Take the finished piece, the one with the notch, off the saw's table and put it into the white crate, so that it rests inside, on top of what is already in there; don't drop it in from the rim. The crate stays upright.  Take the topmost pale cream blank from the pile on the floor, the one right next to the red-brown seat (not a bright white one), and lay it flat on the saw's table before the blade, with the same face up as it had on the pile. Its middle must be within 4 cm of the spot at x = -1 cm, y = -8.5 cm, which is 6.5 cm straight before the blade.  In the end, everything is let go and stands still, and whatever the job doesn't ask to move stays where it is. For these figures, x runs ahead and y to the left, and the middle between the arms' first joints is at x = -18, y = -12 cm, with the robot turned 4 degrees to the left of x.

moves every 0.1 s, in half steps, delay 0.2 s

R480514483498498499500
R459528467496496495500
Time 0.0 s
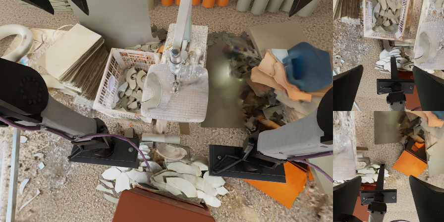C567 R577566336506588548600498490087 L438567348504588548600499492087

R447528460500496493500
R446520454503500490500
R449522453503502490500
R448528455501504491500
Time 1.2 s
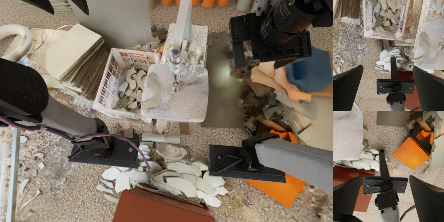C567 R549586314509592538599488506087 L438567348504588548600499492087

R453538465506510497500
R454540468508510498500
R451542469510510499500
R450542471509508501500
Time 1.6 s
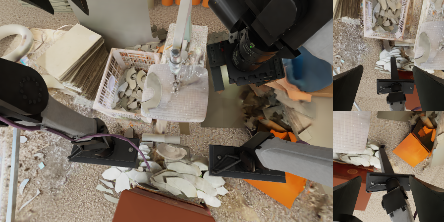C567 R540595307512593536598484510087 L438567348504588548600499492087

R450544471509508501500
R449548472506508501500
R449552472506506501500
R449554472508504502500
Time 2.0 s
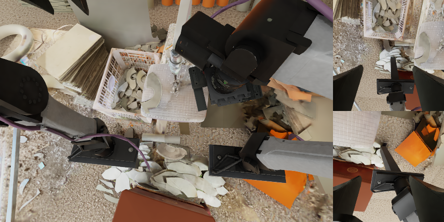C567 R532603299513592536597481514087 L438567348504588548600499492087

R450554471508502502500
R452554472506502501500
R454558473505502503500
R456560472505500503500
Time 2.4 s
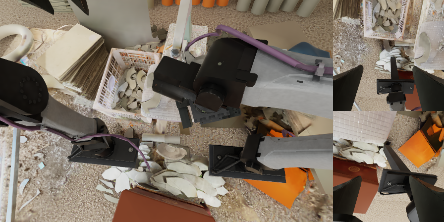C567 R525612294512592536597481517087 L438567348504588548600499492087

R460560469505498503500
R462562470504496505500
R464566470504496505500
R467566469502494504500
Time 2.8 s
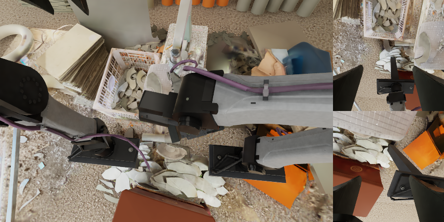C567 R516624287510592537596481521087 L438567348504588548600499492087

R471568467502494504500
R472570465501492505500
R477570463500492504500
R482572464497490505500
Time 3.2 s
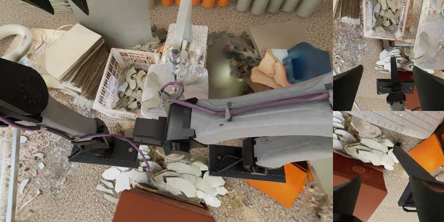C567 R510636282505592538595483527087 L438567348504588548600499492087

R486574464497488505500
R490574462495488504500
R496574463495486501500
R499576462494486503500 L500502500
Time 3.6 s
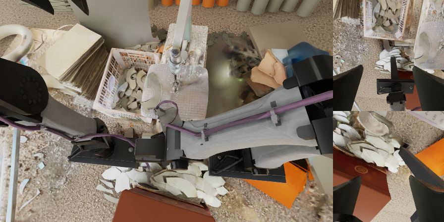C567 R507649276499593537593487535087 L438567348504588548600499492087

R502576464494484503500 L502502501
R510578464491482499500 L518524497496496500500
R513578466490480497500 L535546495493492500500
R513578466490478497500 L547558491491488499500
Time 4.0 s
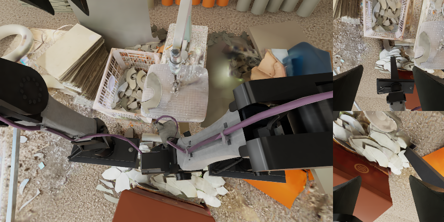C567 R505662270493594533590492542087 L438568348504588547600499492087

R516578465489476496500 L550554486493484500500
R519578467487474495500 L549552485495482501500
R523578469486474492500 L548554486495480501500
R523578469486472489500 L547556488495480501493
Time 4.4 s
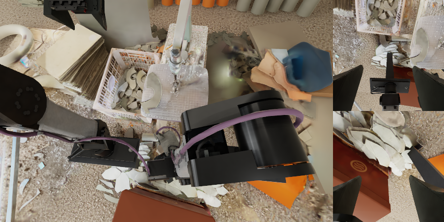C567 R506676265489596527586495551087 L446579347504592540600499493087

R521580468486470489500 L546558490495480501493
R515578467485470491500 L546556490496480500495
R504578465483470493500 L546556490496480500495
R500580465483470493500 L546560490496480500495
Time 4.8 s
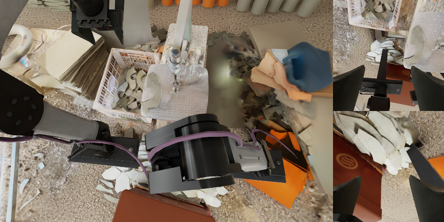C567 R511688262491598520580495560087 L454590345501594534600500498080

R501580466482470492500 L547562491496482500500
R503580467482470492500 L546566492493482500500
R500580468483470493500 L548568493493484500500
R500582468485470491500 L548572493493484500500
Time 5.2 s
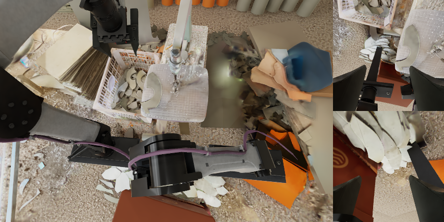C567 R514704258497599510570495572087 L463602343499595531600499506076

R499582469486472492500 L545574491495486501494
R498578471487476495500 L539570493495486501494
R501568475488480493500 L534564494495488501500
R500556477490482494500 L528552496496490502500
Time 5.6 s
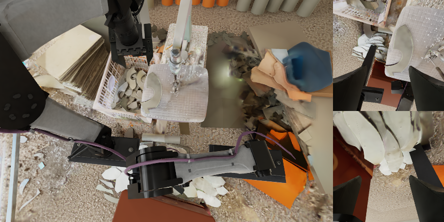C567 R516718254502600503560497580087 L471614342498596527599499510072

R496546479492486498500 L521544496498492503500
R497538482494490499500 L515536497499494502500
R499532486497492498500 L512532500
R497528489497494498500 L509528501
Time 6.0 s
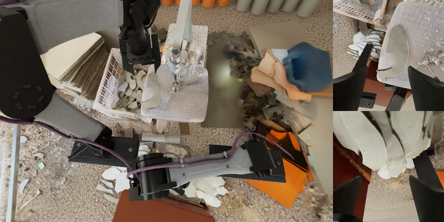C567 R516727252505600500554498584087 L475622341497597525599500514070

R495524488496494500500 L508524498
R497522489497494501500 L508522498
R499522490 L507522500
R497522489 L507522500
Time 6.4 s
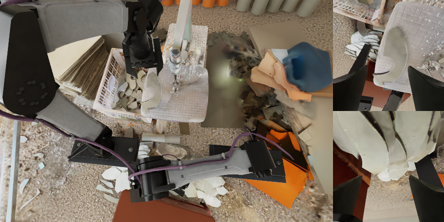C567 R516731251506600499552498585087 L477626341497597524599499515070

R496518491497496501500 L505520499
R495512492 L505512499
R495508492 L503508499
R495506492 L502506501
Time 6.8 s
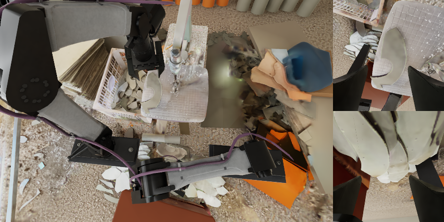C567 R517734250506600498551498586087 L478628341497597524599499515070

R497506494 L502506501
R497506494 L502506501
R499504495 L500504500
R498502496
